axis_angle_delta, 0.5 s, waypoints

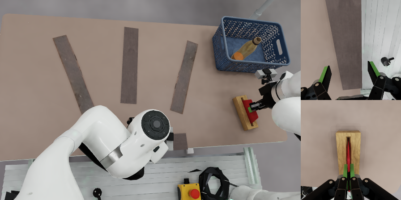R 376 -405 67, 0 -1 -100, 20 -98 1, 4. L 253 109 47, 1 4 -100, -100 -4 -1, 80. Camera 146 208 857, 31 -21 -93, -5 -98 20

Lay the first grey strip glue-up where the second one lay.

right position: 0.0 0.0 0.0; rotation: 0.28 0.41 0.87 0.1; gripper: 0.0
left position: -0.5 11.8 0.6; rotation: -0.97 -0.07 -0.23 2.6; gripper: 8.1
